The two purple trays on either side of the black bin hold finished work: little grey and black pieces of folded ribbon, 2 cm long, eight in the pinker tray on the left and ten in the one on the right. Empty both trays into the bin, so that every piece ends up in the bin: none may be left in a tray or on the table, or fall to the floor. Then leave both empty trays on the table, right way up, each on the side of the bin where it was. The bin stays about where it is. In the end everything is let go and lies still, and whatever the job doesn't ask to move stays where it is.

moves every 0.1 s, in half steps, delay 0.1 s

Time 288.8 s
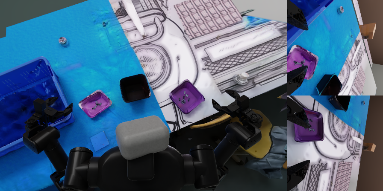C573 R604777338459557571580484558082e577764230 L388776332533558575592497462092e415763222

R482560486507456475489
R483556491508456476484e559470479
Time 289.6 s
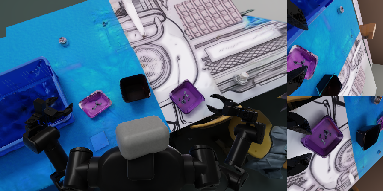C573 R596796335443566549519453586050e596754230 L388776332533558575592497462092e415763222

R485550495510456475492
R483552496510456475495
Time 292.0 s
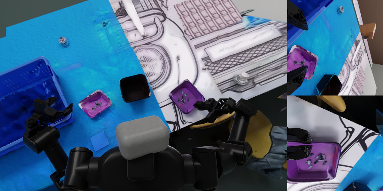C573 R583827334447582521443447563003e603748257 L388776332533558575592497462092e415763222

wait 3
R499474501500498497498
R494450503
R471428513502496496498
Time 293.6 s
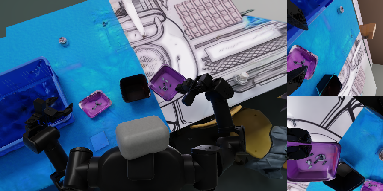C573 R547790350464592516423461551003e598747267 L388776332533558575592497462092e415763222

R388480543503484486498e450484584
R405498535503488489498e464476571
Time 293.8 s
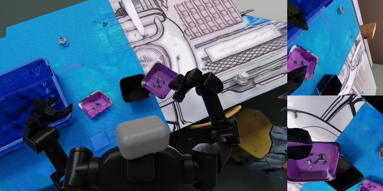C573 R536787354469594515418466546003e593746275 L388776332533558575592497462092e415763222

R428508531503490489498
R458508514500494494498
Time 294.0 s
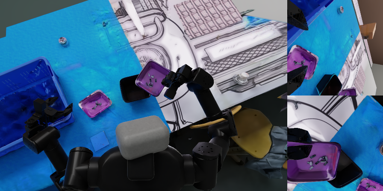C573 R527787358472595515415468542003e590744282 L388776332533558575592497462092e415763222

R484502504
hold
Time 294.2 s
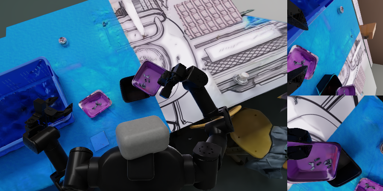C573 R523788359473595514414469541003e587744284 L388776332533558575592497462092e415763222

hold
hold
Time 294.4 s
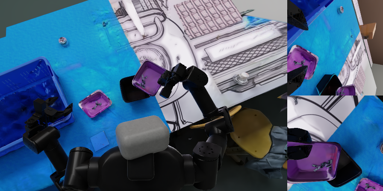C573 R524788359473595514414470541003e587744284 L388776332533558575592497462092e415763222

hold
hold
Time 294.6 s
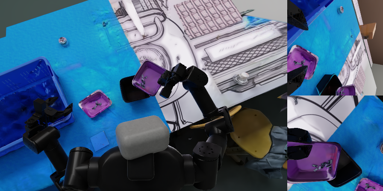C573 R524788359473595514414470541003e587744284 L388776332533558575592497462092e415763222

hold
hold
R497488514505488487498
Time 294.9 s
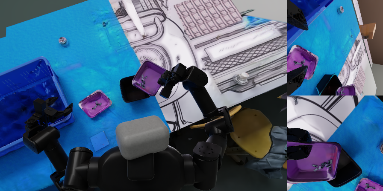C573 R524788359473595514414470541003e587744285 L388776332533558575592497462092e415763222

R493478528510478475498
R480464540517470471498
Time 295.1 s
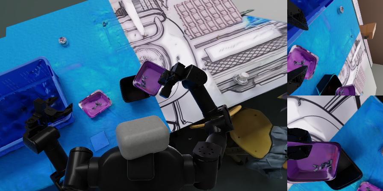C573 R524787360479597515410475536003e585742287 L388776332533558575592497462092e415763222

R478460542520466468498e484432566
R476460539524464467498e492430559
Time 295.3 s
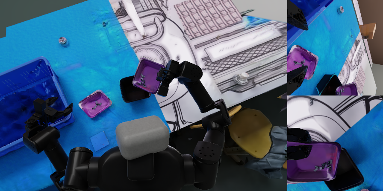C573 R522784364487597519405483524003e583738293 L388776332533558575592497462092e415763222

R479464536527464467498
R471472524528464472498
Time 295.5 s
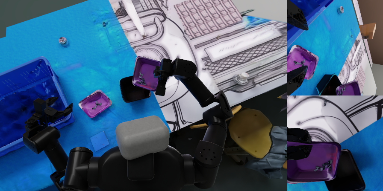C573 R520780368496596526401493511003e582732298 L388776332533558575592497462092e415763222

R465476518528464474498e490464525
R464480511531462477498e502468517
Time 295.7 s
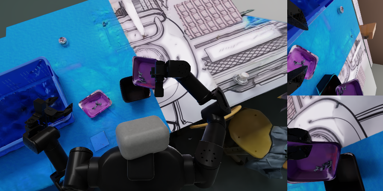C573 R517778371501593536400502498003e580729301 L388776332533558575592497462092e415763222

R469480507534462477498
R469488499535462482498
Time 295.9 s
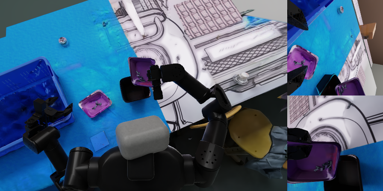C573 R514775373504587550403514483003e580726303 L388776332533558575592497462092e415763222

R466492493535462485498
R472498485535462487498
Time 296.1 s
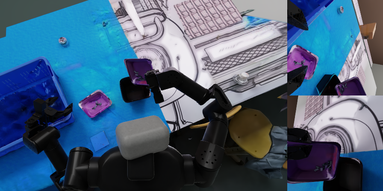C573 R511774373502581559405521475003e581726302 L388776332533558575592497462092e415763222

R474498480534460490498e539508475
R481500477534462493498e551506467
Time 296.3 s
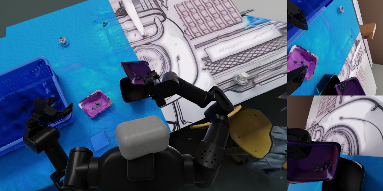C573 R509773372496572569411529465003e584727300 L388776332533558575592497462092e415763222

R486498475536462494498
R491500473531464499498
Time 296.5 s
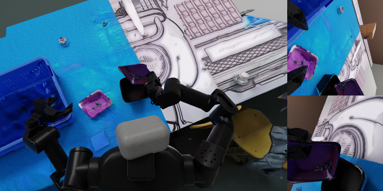C573 R507772371488563577417536458003e590728296 L388776332533558575592497462092e415763222

R494500473527468500498
R500502476528470501498
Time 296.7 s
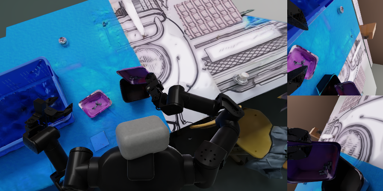C573 R506772369478553582422542453003e596728292 L388776332533558575592497462092e415763222

R500504476527468503498
R507512475525468504498
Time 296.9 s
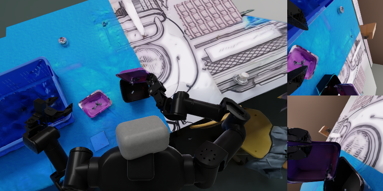C573 R506771368468543585427546449003e603727286 L388776332533558575592497462092e415763222

R509512478527470505498
R515520478521472505498
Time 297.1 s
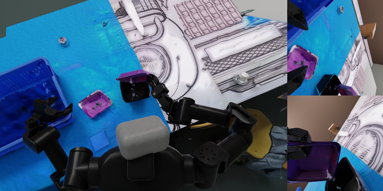C573 R506770367457533584432550446003e609725280 L388776332533558575592497462092e415763222

R518522484518474505498
R516518494510488502498
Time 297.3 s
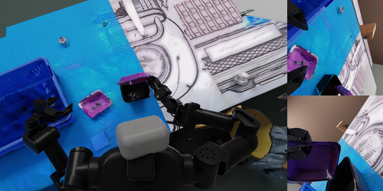C573 R507770365448524582437553444003e612724276 L388776332533558575592497462092e415763222

R510518496
R497502497
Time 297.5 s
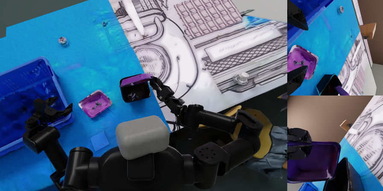C573 R509773365446522581438555443003e614724274 L388776332533558575592497462092e415763222

R496500498
R496500498
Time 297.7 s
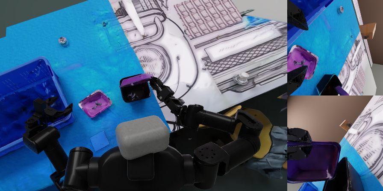C573 R509773364446523581438555443003e614724274 L388776332533558575592497462092e415763222

hold
hold
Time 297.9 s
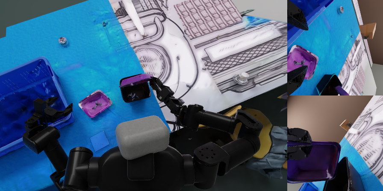C573 R508773364445522581438554443003e614724274 L388776332533558575592497462092e415763222

hold
R502500496488508508498
R504500496474516516498
R505500493465522521498
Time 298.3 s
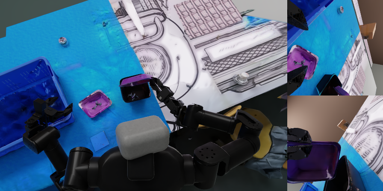C573 R509774364448526581434548442003e614724274 L388776332533558575592497462092e415763222

R510504493461526525498
R522510485459526527498
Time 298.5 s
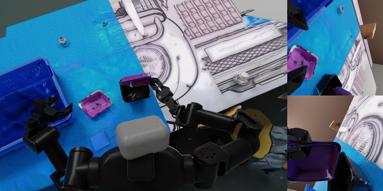C573 R510775363453534582425534443003e614724274 L388776332533558575592497462092e415763222

R537510485461526525498
R556512481461526525498
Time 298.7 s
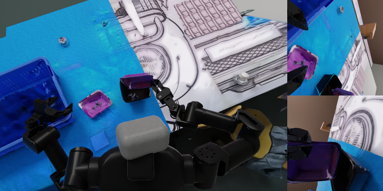C573 R512776361457542580417517446003e614723273 L388776332533558575592497462092e415763222

R566514480459528527498
R579522477458528525498
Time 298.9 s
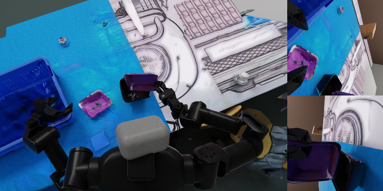C573 R520779358461553576410497456003e618720269 L388776332533558575592497462092e415763222

R585522474461528525498
R592524473461528525498
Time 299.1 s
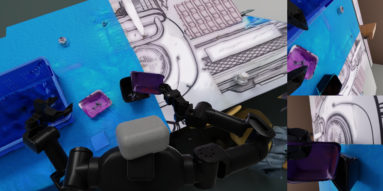C573 R526781355463558572408486464003e621716266 L388776332533558575592497462092e415763222

R596526469458528525498
R602528472459528524498
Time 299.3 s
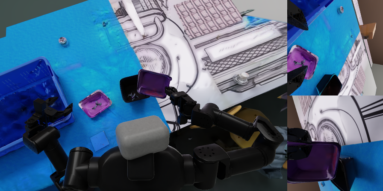C573 R537785350463568564407469480003e625709260 L388776332533558575592497462092e415763222

R605532472459528524498
R606546471458528525498
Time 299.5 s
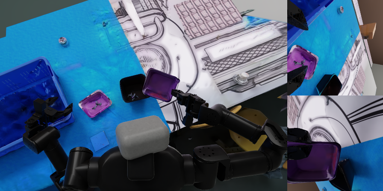C573 R547788347462574556410458494003e627704256 L388776332533558575592497462092e415763222

R605554472459528524498
R600560473458530522498
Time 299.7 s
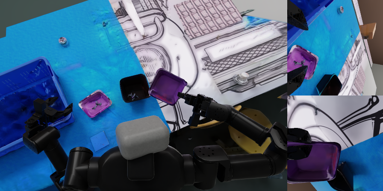C573 R554792344461577550413451506003e628701253 L388776332533558575592497462092e415763222

R595562473456530524498
R587560474458528525498
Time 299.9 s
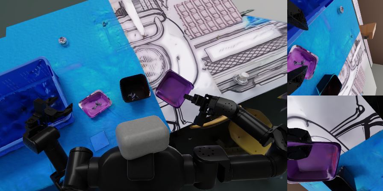C573 R563798341458581542419446523003e628700253 L388776332533558575592497462092e415763222

R580558478459528524498
R576570482459530524498
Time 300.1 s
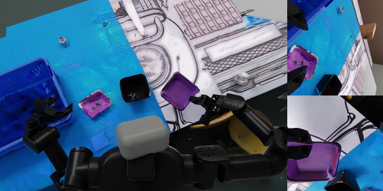C573 R571804338454583533427444539003e627702254 L388776332533558575592497462092e415763222

R572584483461528522498
R550588489474518513498e473576533
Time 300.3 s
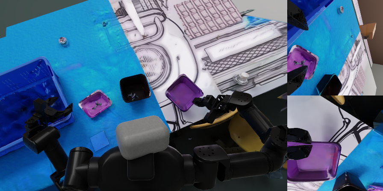C573 R578811335449582525437445554003e626707257 L388776332533558575592497462092e415763222

R527582497488510505498e471570524
R507560499497506503498
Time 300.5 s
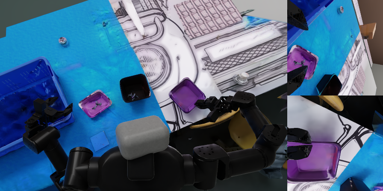C573 R582822334447582521442447562003e622716261 L388776332533558575592497462092e415763222

R506542500
R503518506
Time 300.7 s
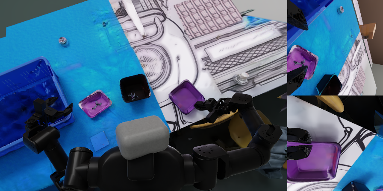C573 R583826334447582521443447563003e621719262 L388776332533558575592497462092e415763222

R503506503
R501500501
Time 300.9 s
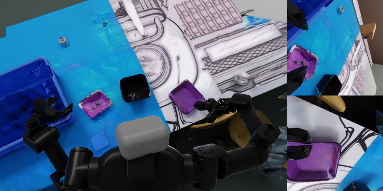C573 R583827334447582521443447563003e620720262 L388776332533558575592497462092e415763222

hold
R501500501500500500528
R503498500500500500528
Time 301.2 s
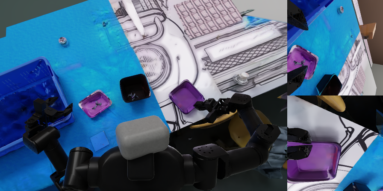C573 R583827334447582521443447563005e620720263 L388776332533558575592497462092e415763222

R509490498500500500532
R513480496500500500519
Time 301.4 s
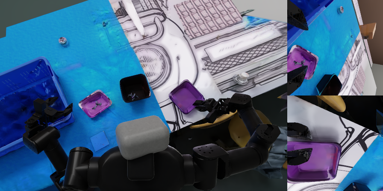C573 R583827334447582521443447563025e621720262 L388776332533558575592497462092e415763222

R526456493500500500510
R532438490
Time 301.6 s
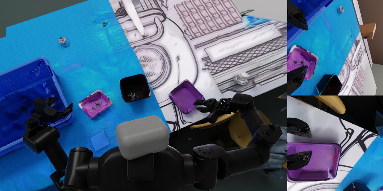C573 R585824333447582521443447563037e622718261 L388776332533558575592497462092e415763222

R536424492
R530420491
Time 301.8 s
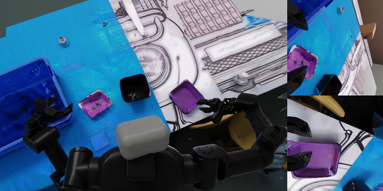C573 R588818332447582521443448563039e624713259 L388776332533558575592497462092e415763222

R520434495
R513450499
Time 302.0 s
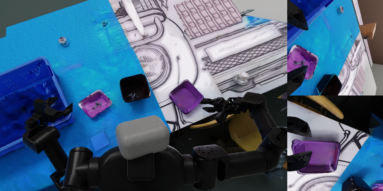C573 R591810331448582521443448563039e626709257 L388776332533558575592497462092e415763222

R503474497
R501488501
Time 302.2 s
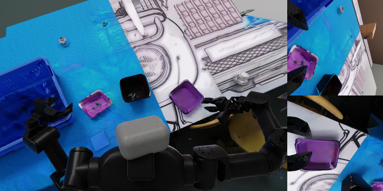C573 R592806330448583521443448563039e626706256 L388776332533558575592497462092e415763222

R499496501
hold
